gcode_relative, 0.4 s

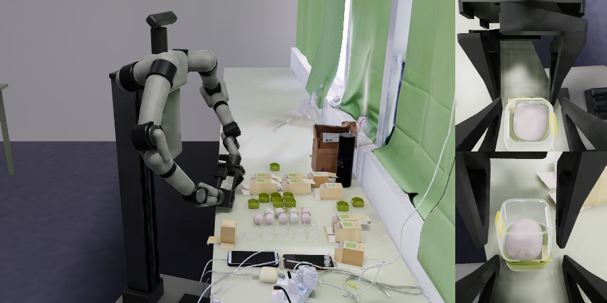R 285 -8 17, 5 90 -42, 100 -6 0, 59. L 278 12 48, -4 -70 -71, -100 6 0, 56. Base. Camera 847 -1666 844, -30 89 -34, 95 32 0

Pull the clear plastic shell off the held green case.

T1 G91 G1 X-1.2 Y0.5 Z-2.3 A0.0 B-0.1 C0.2 S53.3
T2 G91 G1 X2.8 Y1.2 Z-0.1 A0.2 B-0.3 C0.2 S36.3
